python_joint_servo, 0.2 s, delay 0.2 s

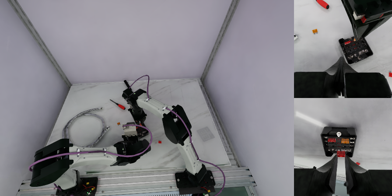R joints 40 126 110 -68 -1 16, 311 -24 80, 7 7 -99, 42 -91 -4, 18. L joints -73 97 50 -9 -64 -55, 236 17 94, 93 3 -37, 5 -100 4, 0. Camera -91 -61 842, 62 -2 -78, -5 -100 -1
right.servo_j([0.698, 2.203, 1.921, -1.184, -0.010, 0.278])
right.gripper.move(0.018)
left.servo_j([-1.276, 1.701, 0.877, -0.150, -1.114, -0.961])
left.gripper.move(0.000)

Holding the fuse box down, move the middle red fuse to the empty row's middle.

right.servo_j([0.695, 2.241, 1.908, -1.178, 0.008, 0.265])
right.gripper.move(0.000)
left.servo_j([-1.294, 1.691, 0.841, -0.217, -1.152, -1.006])
